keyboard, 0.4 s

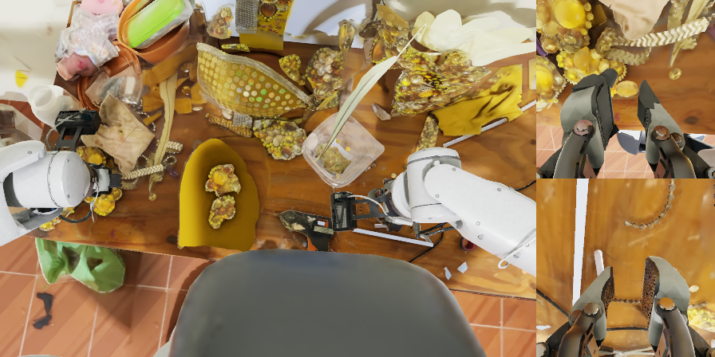R 221 911 126, -10 99 -1, -5 0 100, 24. L -301 864 174, 3 98 20, 100 -4 2, 16. Camera 944, 0 98 20, 100 0 0

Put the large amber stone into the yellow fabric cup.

L> d111 f7 s5 i4 e20 j1 x6
